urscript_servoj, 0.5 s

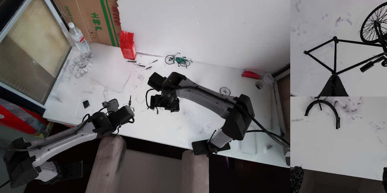R joints 43 101 83 -73 -9 56, 215 -164 119, -12 10 -99, -25 -97 -7, 94. L joints -65 104 77 -44 -20 -75, 220 55 100, 44 -14 -89, 17 -96 23, 2. Camera -2 -37 854, 38 -6 -92, -16 -99 0
servoj([0.7456, 1.7649, 1.4508, -1.2723, -0.1562, 0.9760]) # right
rq_move(1) # right
servoj([-1.1405, 1.8120, 1.3441, -0.7707, -0.3538, -1.3172]) # left
rq_move(250) # left

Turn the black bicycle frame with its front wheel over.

servoj([-0.9029, 1.8143, 1.4232, -0.8378, 0.2570, -1.1789]) # left
rq_move(255) # left
